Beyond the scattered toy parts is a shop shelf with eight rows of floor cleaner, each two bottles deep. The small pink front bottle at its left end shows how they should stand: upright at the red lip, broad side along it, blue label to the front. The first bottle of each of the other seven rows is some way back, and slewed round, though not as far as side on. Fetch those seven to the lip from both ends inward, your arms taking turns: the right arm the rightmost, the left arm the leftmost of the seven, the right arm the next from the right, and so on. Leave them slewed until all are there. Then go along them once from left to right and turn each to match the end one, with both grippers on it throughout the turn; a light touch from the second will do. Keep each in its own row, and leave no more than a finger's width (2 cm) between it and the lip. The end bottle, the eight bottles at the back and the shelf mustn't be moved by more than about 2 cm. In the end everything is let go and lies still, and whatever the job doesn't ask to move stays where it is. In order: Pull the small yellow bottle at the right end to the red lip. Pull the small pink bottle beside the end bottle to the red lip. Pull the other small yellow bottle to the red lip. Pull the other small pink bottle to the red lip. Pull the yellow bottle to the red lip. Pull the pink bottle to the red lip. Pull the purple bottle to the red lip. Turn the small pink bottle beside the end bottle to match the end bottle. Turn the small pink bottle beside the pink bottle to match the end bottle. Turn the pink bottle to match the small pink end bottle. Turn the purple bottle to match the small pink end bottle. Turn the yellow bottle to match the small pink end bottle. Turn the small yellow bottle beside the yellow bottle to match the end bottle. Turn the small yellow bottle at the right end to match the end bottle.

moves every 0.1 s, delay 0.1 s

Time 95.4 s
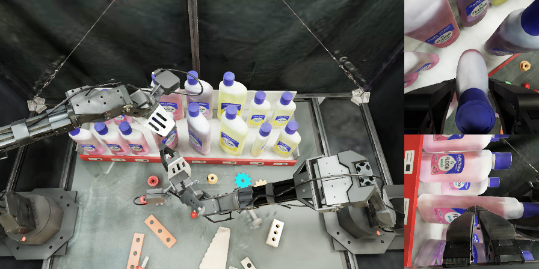C564 R465686336441511580494401509000 L468677346522594526423500563042

L500500501500500500460
L500501500500500501460
R501501511
R502500522
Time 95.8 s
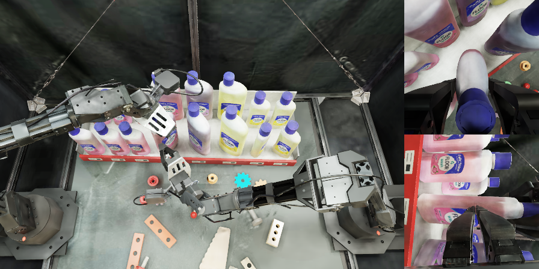C564 R465686336441511580494401509000 L468677346522594526423500563042

R503500526
R503500523
R504500520
R505499518 L503501498
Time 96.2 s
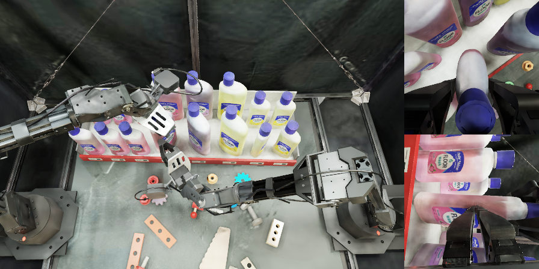C564 R464686339439511578494401509000 L467677347521594527422499563042

R505499517500504500500 L503500497499505499490
R504499515500503500500 L503500496499509499490
R502499515500503500500 L503500494499515499490
R500499513500503500500 L502501493499519499490
